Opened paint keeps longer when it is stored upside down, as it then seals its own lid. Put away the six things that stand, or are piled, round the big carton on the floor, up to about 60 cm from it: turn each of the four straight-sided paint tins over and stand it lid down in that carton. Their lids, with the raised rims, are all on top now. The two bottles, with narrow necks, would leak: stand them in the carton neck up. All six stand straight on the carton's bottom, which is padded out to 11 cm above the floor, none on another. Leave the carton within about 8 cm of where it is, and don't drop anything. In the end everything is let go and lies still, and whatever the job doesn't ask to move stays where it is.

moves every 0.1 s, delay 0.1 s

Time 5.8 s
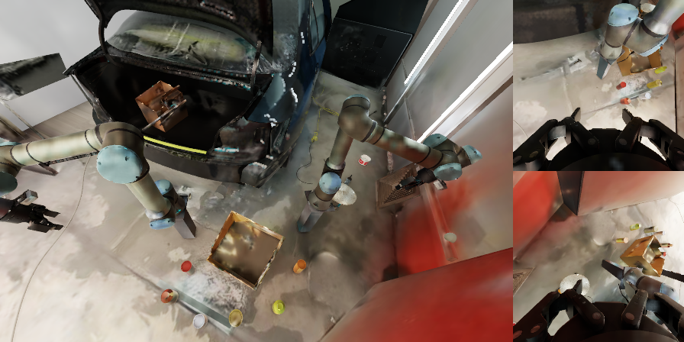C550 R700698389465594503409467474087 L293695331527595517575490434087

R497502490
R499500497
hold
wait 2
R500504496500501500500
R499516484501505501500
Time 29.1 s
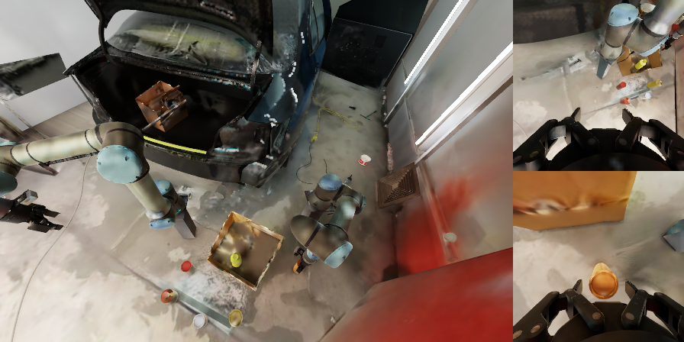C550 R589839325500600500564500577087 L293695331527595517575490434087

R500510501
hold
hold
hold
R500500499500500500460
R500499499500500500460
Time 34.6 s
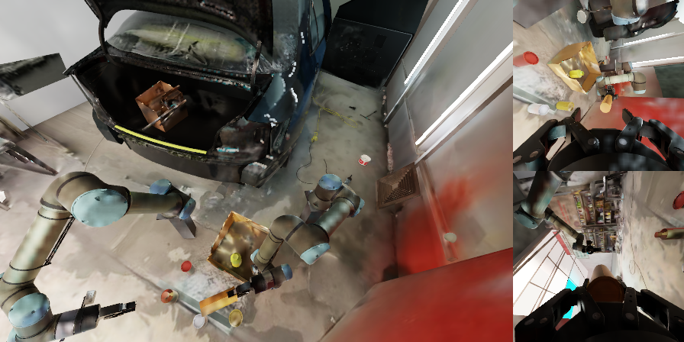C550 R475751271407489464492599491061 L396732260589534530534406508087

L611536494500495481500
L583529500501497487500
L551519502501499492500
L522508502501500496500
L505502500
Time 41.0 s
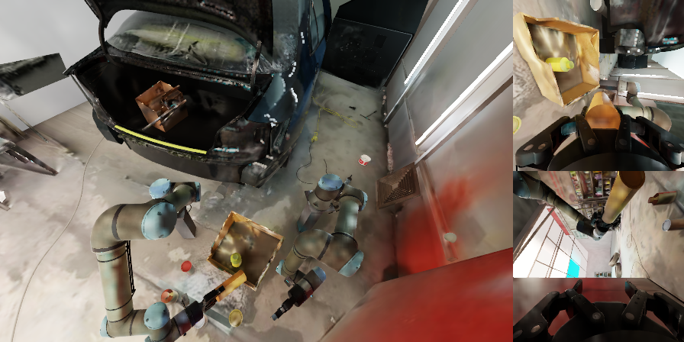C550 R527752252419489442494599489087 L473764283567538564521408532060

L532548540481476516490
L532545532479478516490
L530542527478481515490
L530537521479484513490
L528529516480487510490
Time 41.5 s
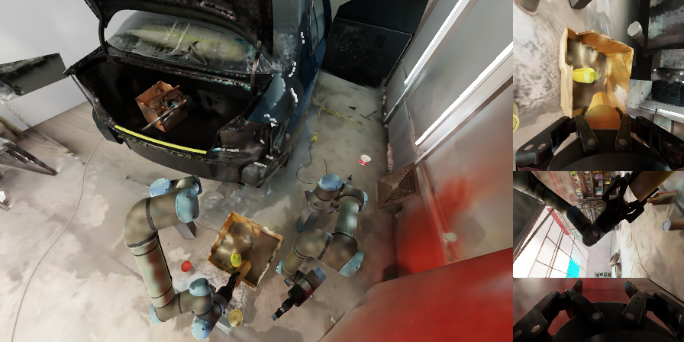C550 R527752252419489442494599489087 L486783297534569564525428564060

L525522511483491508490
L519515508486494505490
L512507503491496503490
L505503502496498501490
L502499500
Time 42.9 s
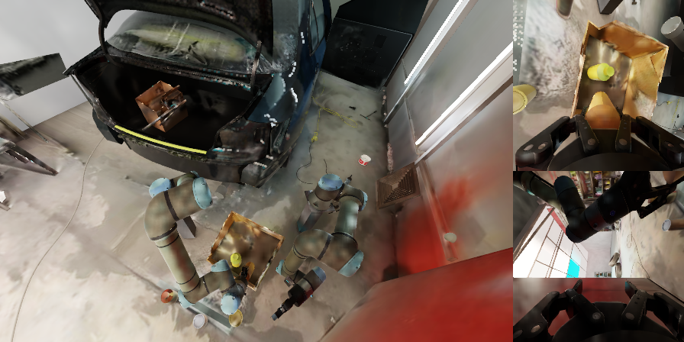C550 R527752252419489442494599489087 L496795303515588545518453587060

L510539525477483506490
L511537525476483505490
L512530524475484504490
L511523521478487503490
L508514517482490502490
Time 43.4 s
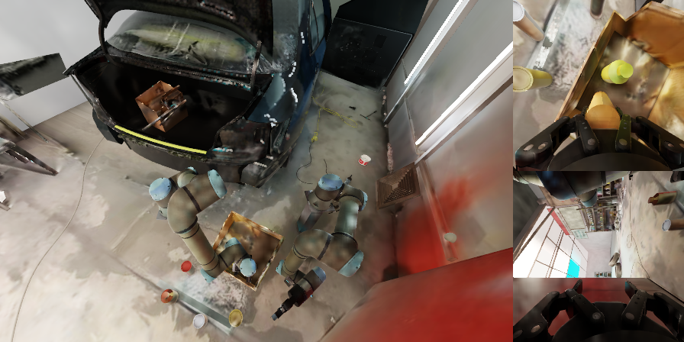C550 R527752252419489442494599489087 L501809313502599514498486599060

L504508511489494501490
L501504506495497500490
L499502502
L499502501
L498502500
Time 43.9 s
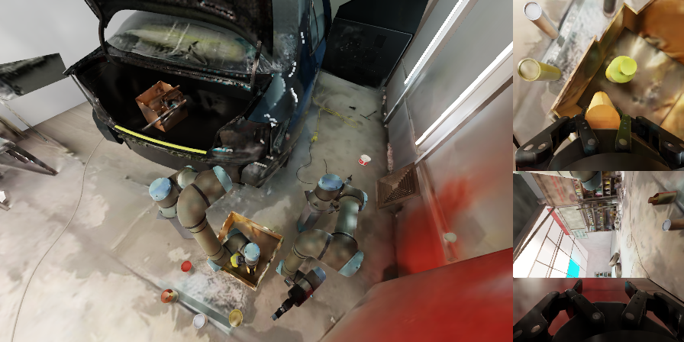C550 R527752252419489442494599489087 L503812316501600500491500600060

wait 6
L500501500
L500502500
L500502500
L501502500
L501502500
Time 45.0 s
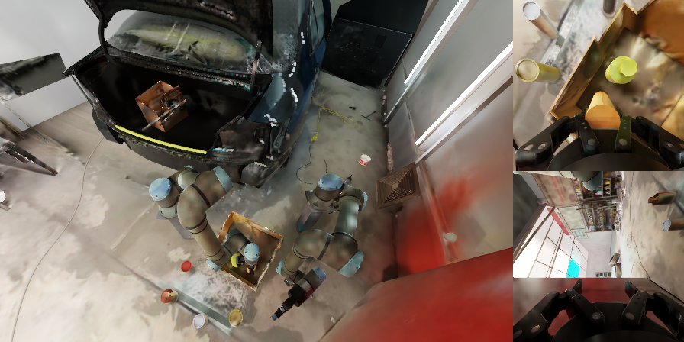C550 R527752252419489442494599489087 L502813317501600501491499600060

L501503500
L501503500
L501503499
L501502499
hold
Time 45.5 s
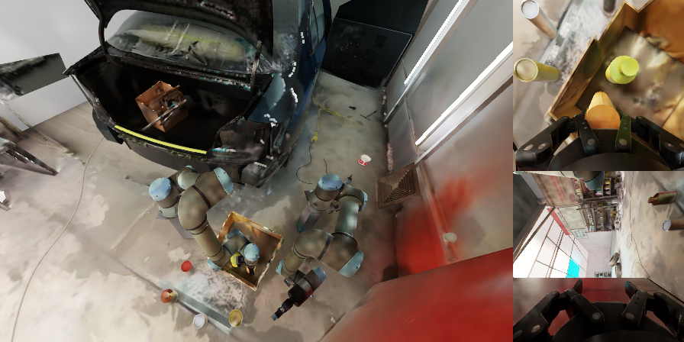C550 R527752252419489442494599489087 L502814317501600501491499600060

hold
hold
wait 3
L500500500500500500527
L500500500500500500527
L500494500500500500527
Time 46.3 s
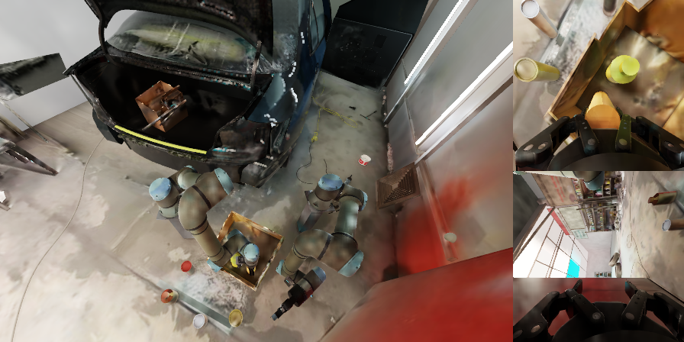C550 R527752252419489442494599489087 L503814316501600501491500600063

L500488501500500500521
L500483501500500500508
L500482501
L500482500
L500482500
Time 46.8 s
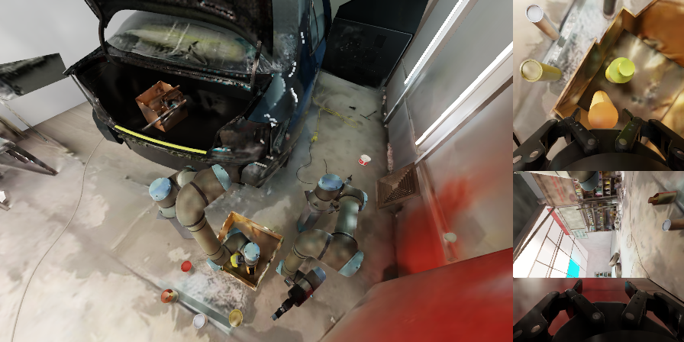C550 R527752252419489442494599489087 L503809316501600500491500600087

L500483501
L500483501
L499489501
L500494501
hold
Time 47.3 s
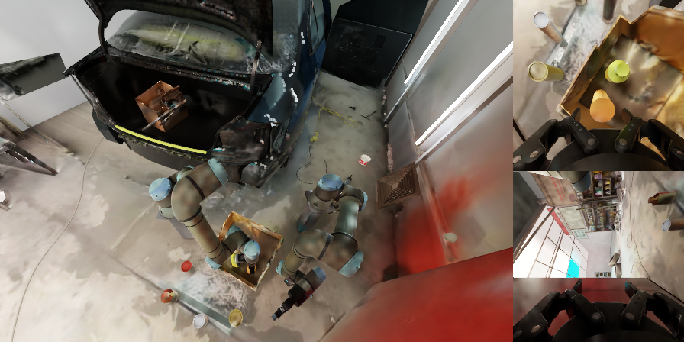C550 R527752252419489442494599489087 L503802316501600500491500600087

hold
hold
L477486487500505500500
L433464468499515500500
L415456462499519500500
L445471478499513499500
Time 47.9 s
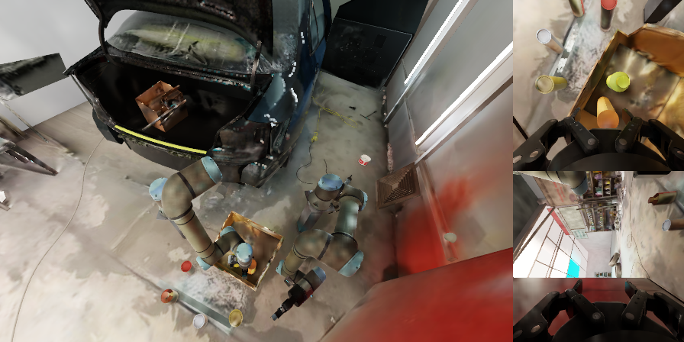C550 R527752252419489442494599489087 L484792308501600500505500600087

L484492494500504499500
hold
hold
hold
L495503496500501500500
L481509484500505501500
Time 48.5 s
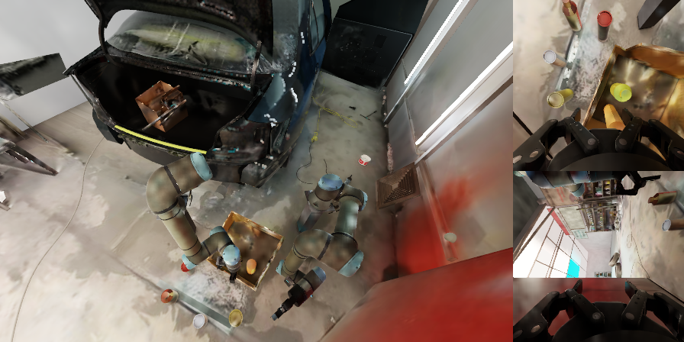C550 R527752252419489442494599489087 L480790306502600499509501600087

L461518467500511501500
L439526453501517501500
L419533446501522500500
L402537447501526500500
L389539453500528500500
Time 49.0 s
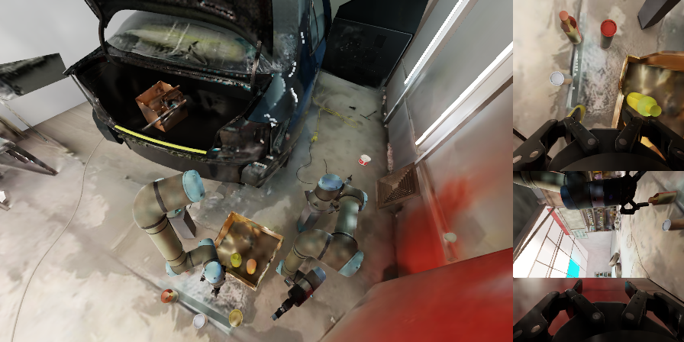C550 R527752252419489442494599489087 L456800288501600500531500595087

L382539463500530500500
L379538476500530500500
L382536489501529500500
L391532501501527500500
L405528509501525500500
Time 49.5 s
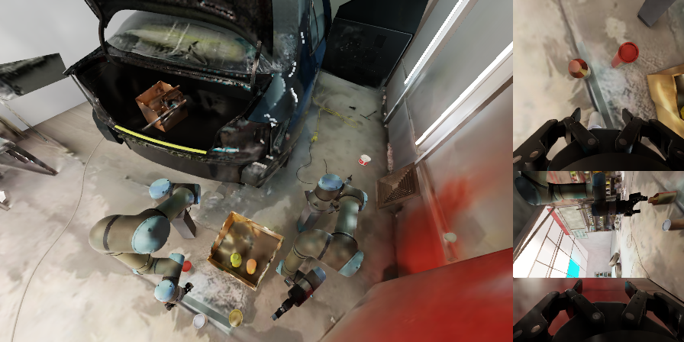C550 R527752252419489442494599489087 L398819274500600500574500568087

L423523515500521500500
L442517515500516500500
L465510511500510500500
L485504505501504500500
L497502502
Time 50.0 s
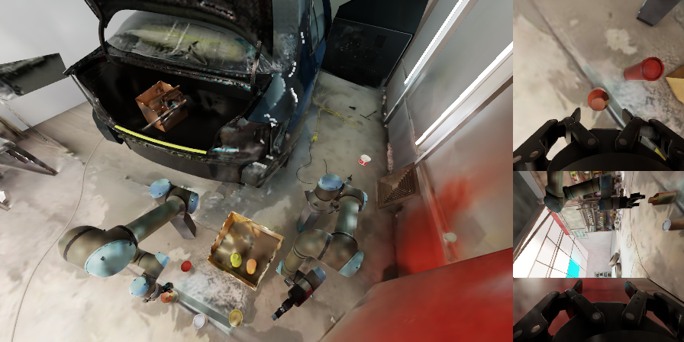C550 R527752252419489442494599489087 L374825278500600500587500549087

hold
hold
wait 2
L500516498
L499546495
L499559496
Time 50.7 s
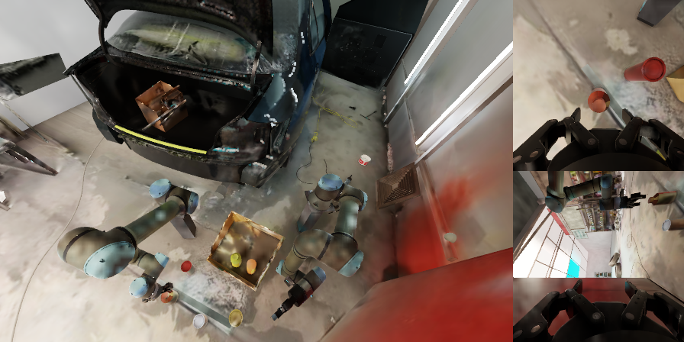C550 R527752252419489442494599489087 L373831278500600500587500549087

L500539499
L500512501
hold
hold
hold
L500499500500500500460
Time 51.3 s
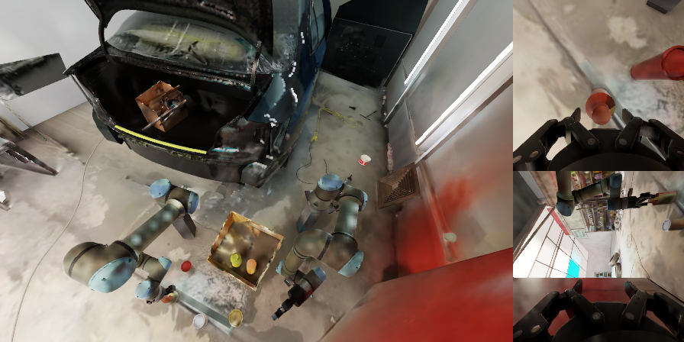C550 R527752252419489442494599489087 L373841277500600500587500549087

L500499500500500500460
L500499500500500500460
L500499500500500500460
L500499500500500500460
L500499500500500500460
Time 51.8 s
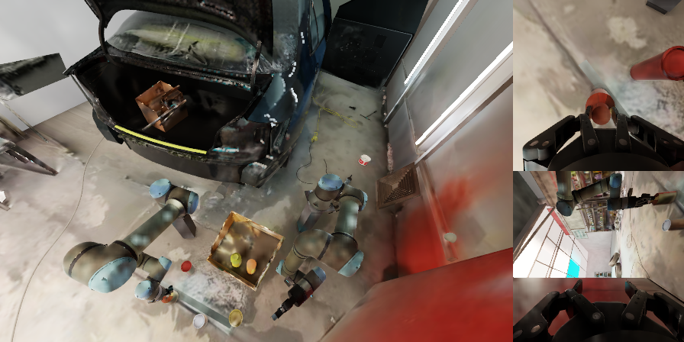C550 R527752252419489442494599489087 L373841277500600500587500549042

L500500499500500500462
L500499499500500500462
L500494499500500500461
L500488500
L500484500
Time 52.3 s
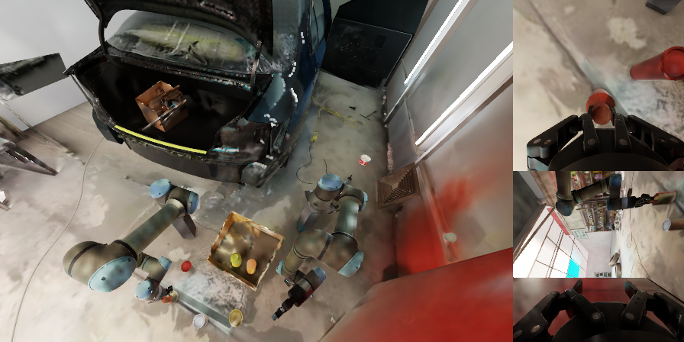C550 R527752252419489442494599489087 L373840277500600500587500549038

L500484500
L500490500
L500496500
hold
hold
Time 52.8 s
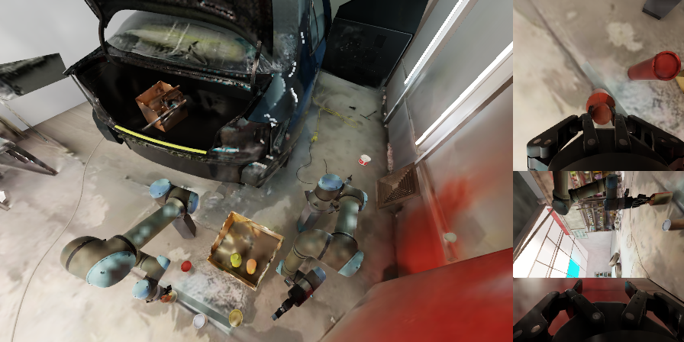C550 R527752252419489442494599489087 L373835277500600500587500549038

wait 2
L505496499499499500490
L518486498499495500490
L539471498499489501490
L559457501500483501490
L576445509500479501490
L587437520499476501490
L594433534499473501490
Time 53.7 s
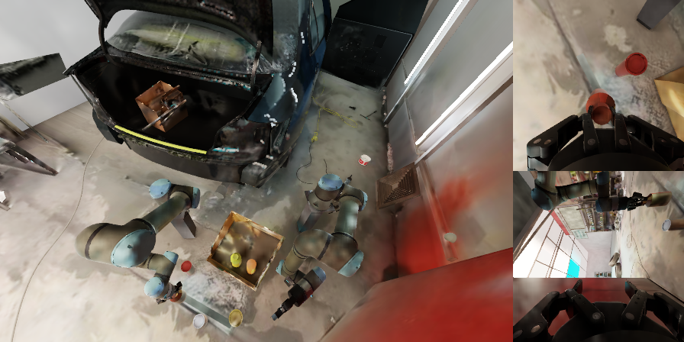C550 R527752252419489442494599489087 L401815280499600499571501570038

L594433549499471501490
L588436562499471500490
L578441572499472500490
L564448577499474500490
L550456575499476501490
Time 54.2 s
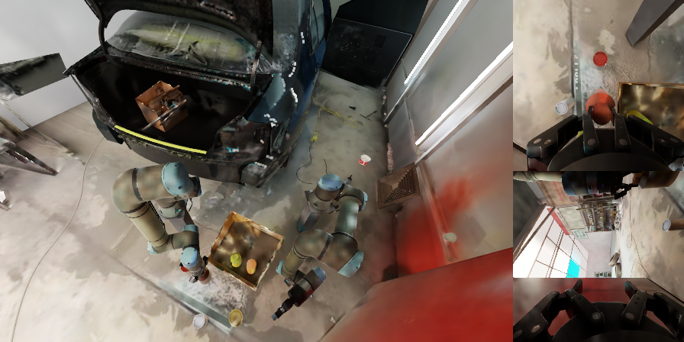C550 R527752252419489442494599489087 L439787309499600497534503594038

L535466567499480501490
L523475552499484500490
L512485534500490500490
L505494515500496500490
L501499504
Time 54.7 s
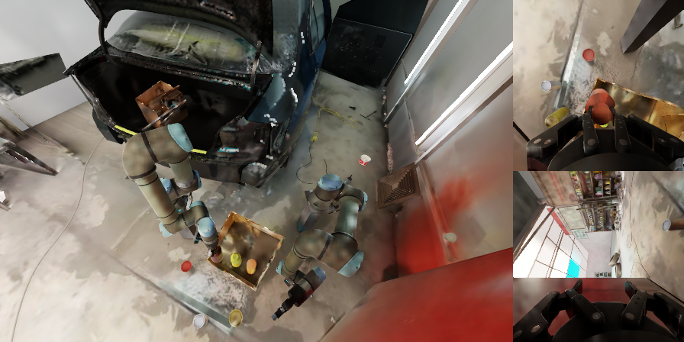C550 R527752252419489442494599489087 L449776330500600496512504599038

hold
hold
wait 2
L502505501
L506516502501499500490
L510531504
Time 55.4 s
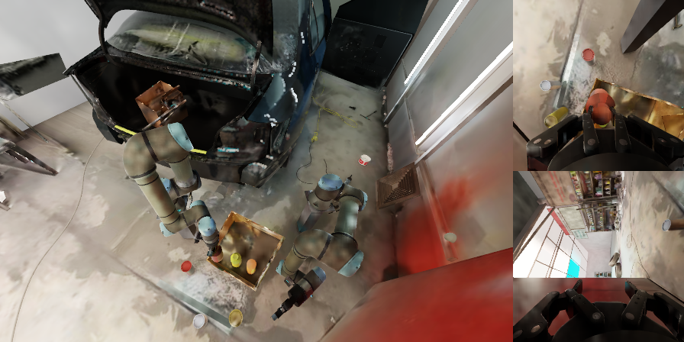C550 R527752252419489442494599489087 L450778330499600496512504599038

L514545507502498500490
L514555512
L512558516502498499490
L508555519502499499490
L505545518502499500490
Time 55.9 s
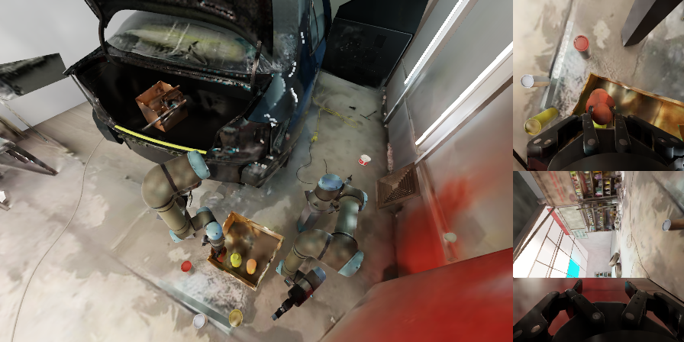C550 R527752252419489442494599489087 L455799335500600499510501600038

L503530513
L501514506
L500504501
hold
hold
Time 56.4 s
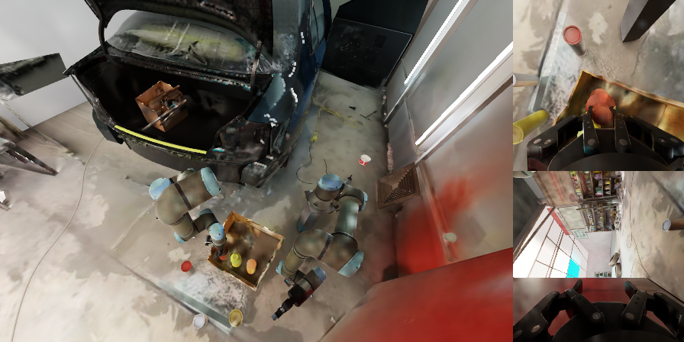C550 R527752252419489442494599489087 L455809339500600500509500600038

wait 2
L500502500
L500503500
L500503500
L500502500
L501503500
L501503500
L500503500
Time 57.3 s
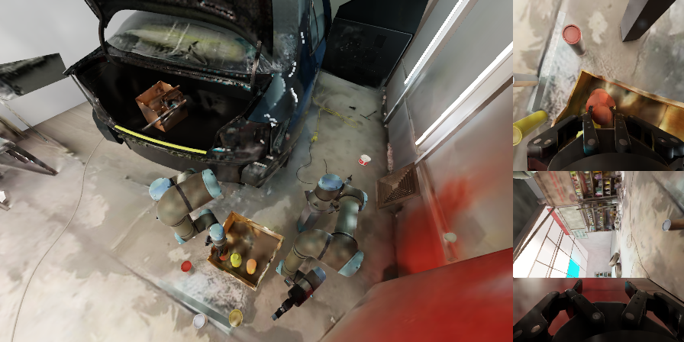C550 R527752252419489442494599489087 L456810339500600500509500600038

hold
hold
hold
hold
hold
L500500500501499500540
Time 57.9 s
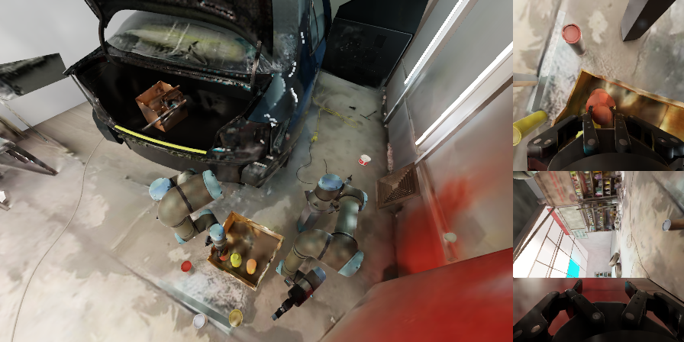C550 R527752252419489442494599489087 L456811339500600500509500600038

L500500500501499500540
L501500500500500500540
L501499499500500499540
L501493500500500500528
L499488500501500500515
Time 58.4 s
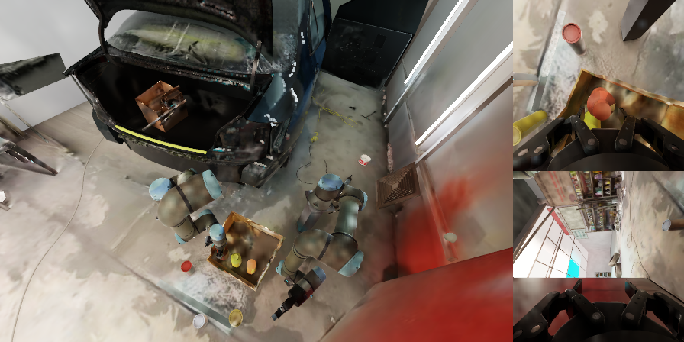C550 R527752252419489442494599489087 L456810339500600500509500600079

L500484500
L500484500
L500484500
L500483500
L500489501
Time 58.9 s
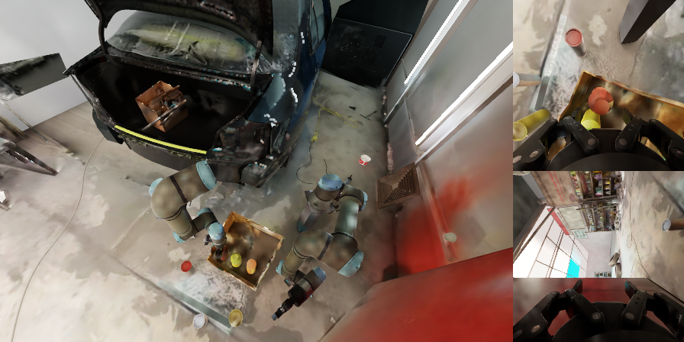C550 R527752252419489442494599489087 L455803339500600501509499600087

L500495500
hold
hold
L505496488498501499500
L512488464495502496500
L515484453494503495500
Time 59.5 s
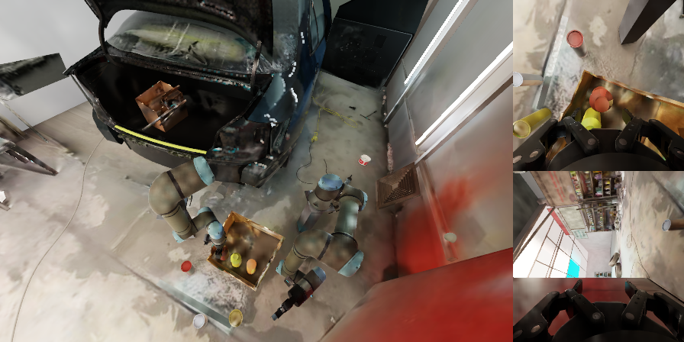C550 R527752252419489442494599489087 L457800334501600498510501599087

L509489469496502497500
L503496491
hold
hold
hold
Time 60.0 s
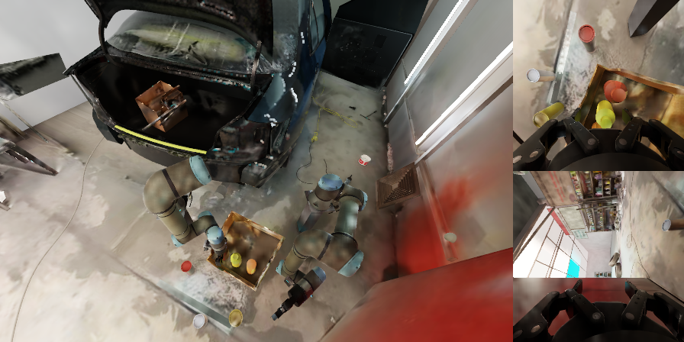C550 R527752252419489442494599489087 L460797327504600495512505599087

L500503491
L500513465501504501500
L495527429501507501500
L485540397502511502500
L469550380502512502500
L454556374503514502500
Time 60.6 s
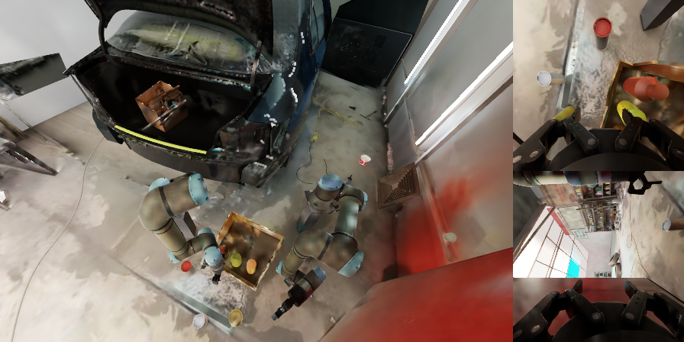C550 R527752252419489442494599489087 L456810293502600496523503597087

L440557381503513501500
L435553398503512501500
L440545423502510500500
L458530453502507500500
L480514481501503500500
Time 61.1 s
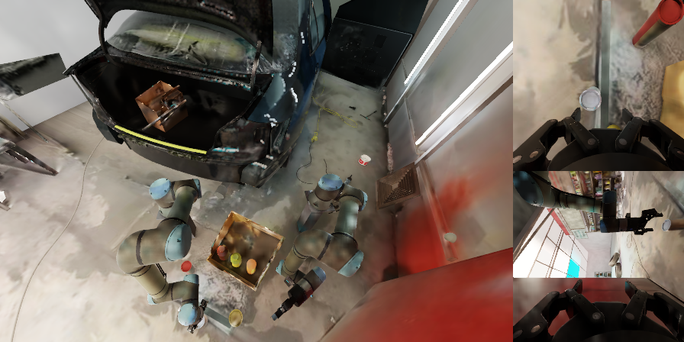C550 R527752252419489442494599489087 L432830252500600499539500592087

L495504496
L499502501
L500502501
hold
hold
hold
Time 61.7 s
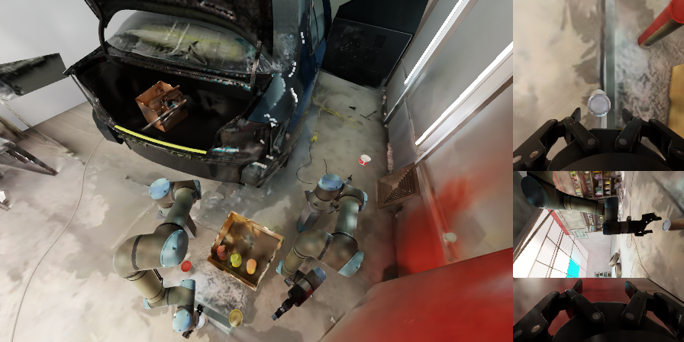C550 R527752252419489442494599489087 L429832249500600500540500591087

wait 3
L500513498
L500543496
L500570496
L499567499
L499536501
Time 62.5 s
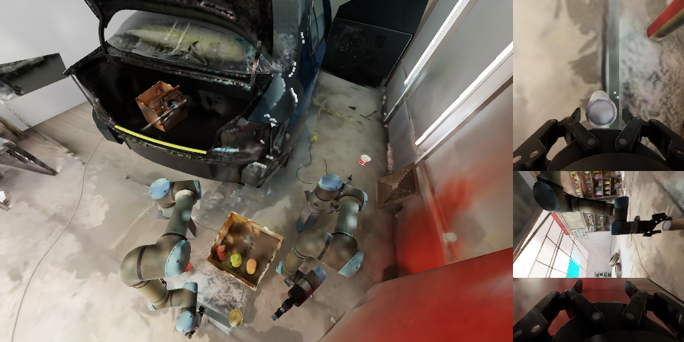C550 R527752252419489442494599489087 L430849248500600500540500592087

L499510501
hold
hold
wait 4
L500499500500500500460
L500499500500500500460
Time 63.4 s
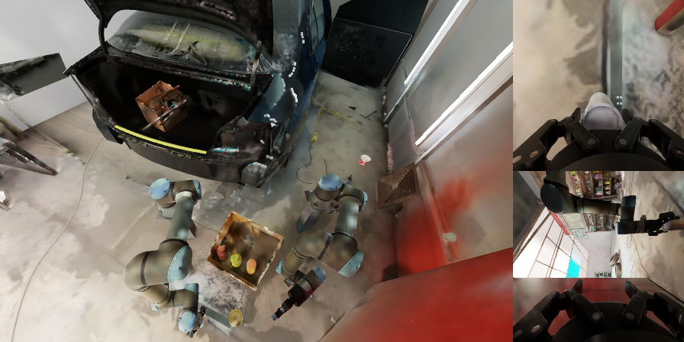C550 R527752252419489442494599489087 L429854248500600500540500591086

L500499499500500500460
L500499499500500500460
L500494499500500500460
L500488500500500500460
L500483500500500500460
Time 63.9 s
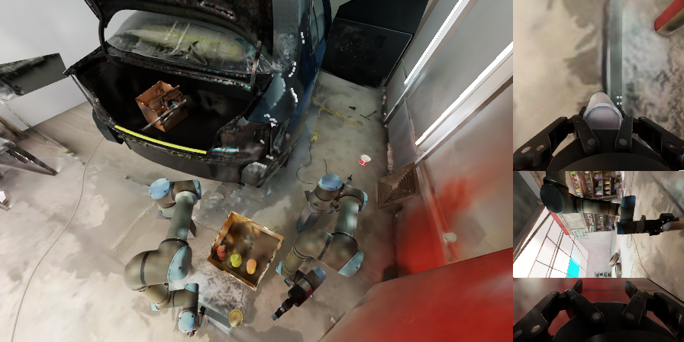C550 R527752252419489442494599489087 L429853248500600500540500591066

L500483500
L500489499
L500496500
hold
hold
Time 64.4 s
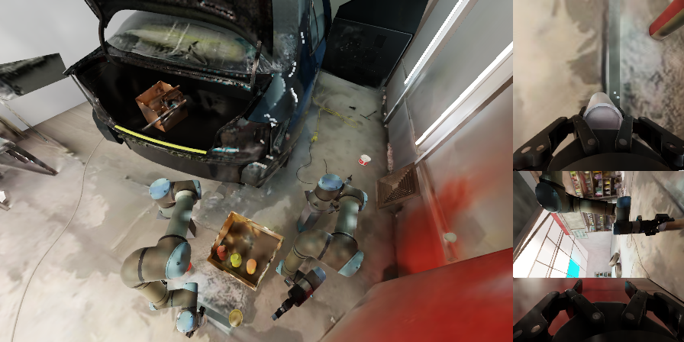C550 R527752252419489442494599489087 L429848248500600500540500591066

hold
L501500501
L502498504503500498490
L504495509506500496490
L507490514510501493490
L509485518512502491490
L511480522515503489490
L513474526517504487490
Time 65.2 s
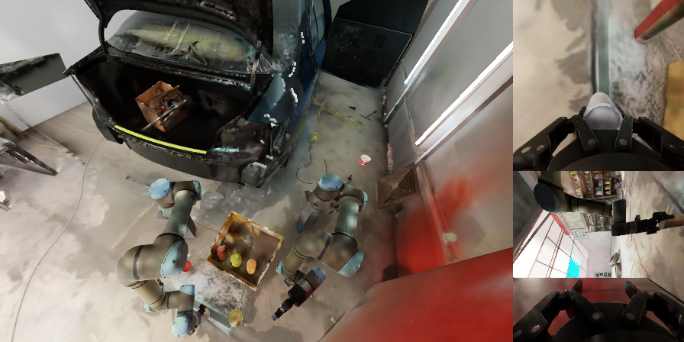C550 R527752252419489442494599489087 L432844255511598516541481589066

L516467528519505485490
L518459529520507483490
L519451528520509482490
L520443527521511481490
L521436524521512481490
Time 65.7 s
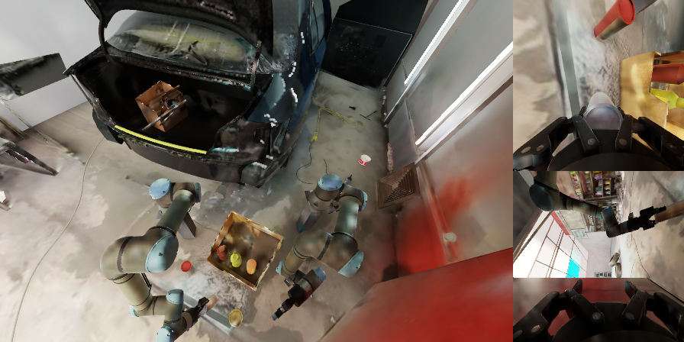C550 R527752252419489442494599489087 L440825269539582542541444572066

L521430520521514481490
L520425515521516481490
L518422509520517482490
L516422502519518483490
L514424497518518484490
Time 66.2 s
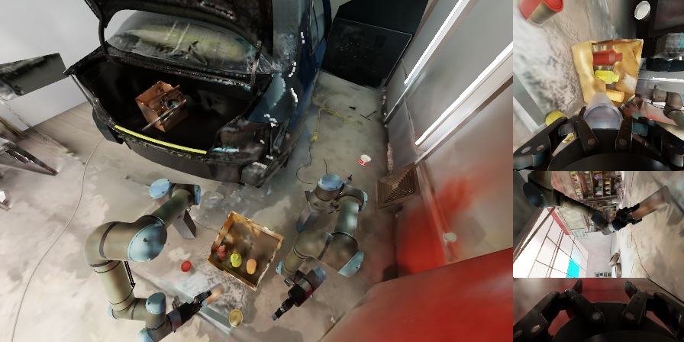C550 R527752252419489442494599489087 L449791275570550551533414538066

L511427492517519485490
L508432489515518487490
L505439486514517489490
L503447485512515490490
L501456486511514492490
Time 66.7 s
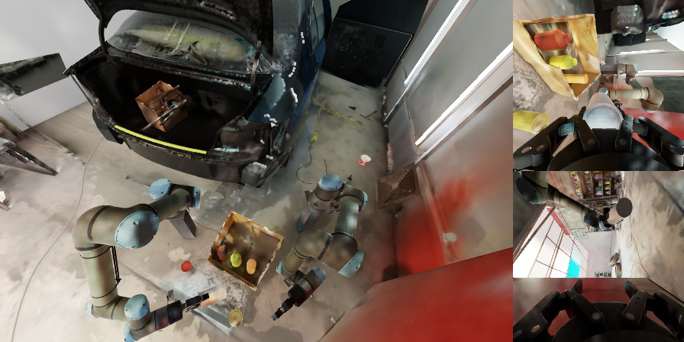C550 R527752252419489442494599489087 L453763271589524538522403510066

L500464487508512494490
L500474491507509496490
L500484494504505498490
L500493497
L499498499
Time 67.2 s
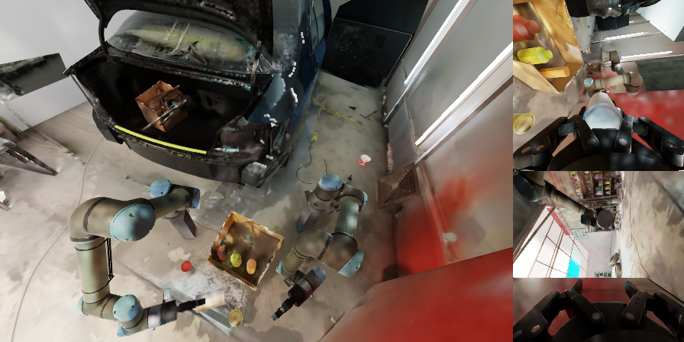C550 R527752252419489442494599489087 L453750267595513527515401496066

hold
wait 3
R470501511502507501500
R406504542506521505500
R353505577510534507500
R393505561507525505500
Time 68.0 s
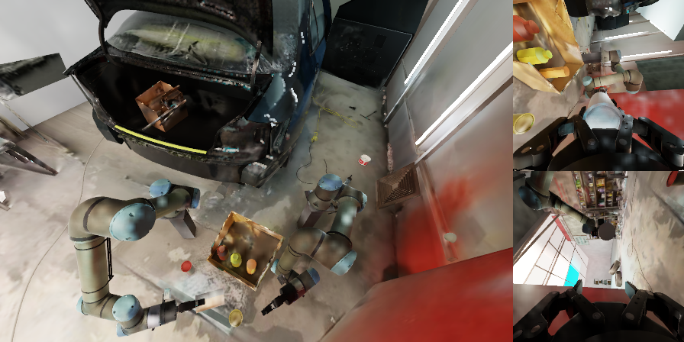C550 R498752264409487460487599497087 L453750267595513527515401496066

R431504547505517502500
R475503518502506501500
R481502515502505500500
R501502500
hold
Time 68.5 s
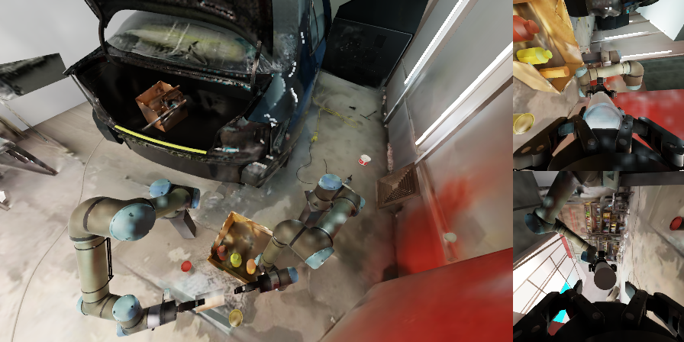C550 R481753276404487473485599504087 L453750267595513527515401496066

hold
hold
R487500494500500501500
R457499484500500502500
R431497478499500503500
R436496482499500503500
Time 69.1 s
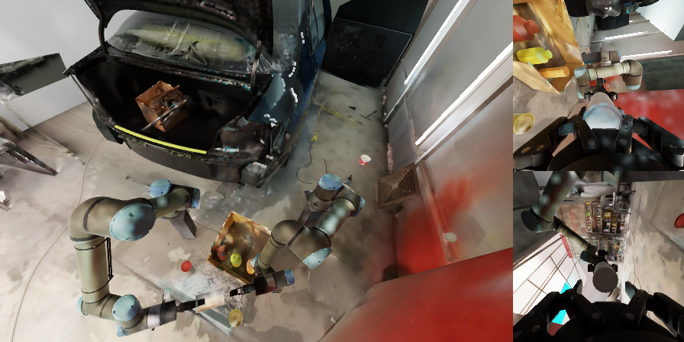C550 R472753272405485474484599503087 L453750267595513527515401496066

R466498492
R491502499
R500503501
R500503501
R500503501
R500502501
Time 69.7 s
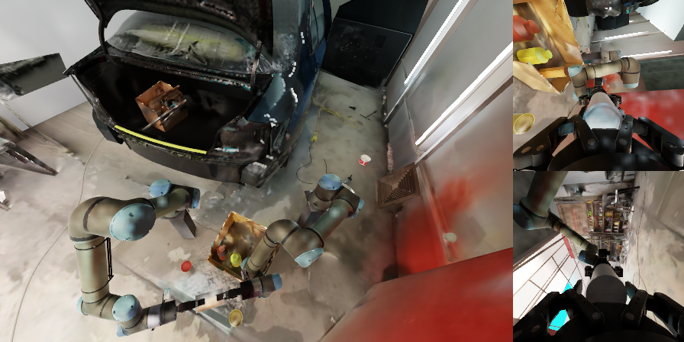C550 R460752269405483474482598503087 L453750267595513527515401496066

hold
hold
hold
R500500500500500500460
R500500500500500500460
R500500500500500500460
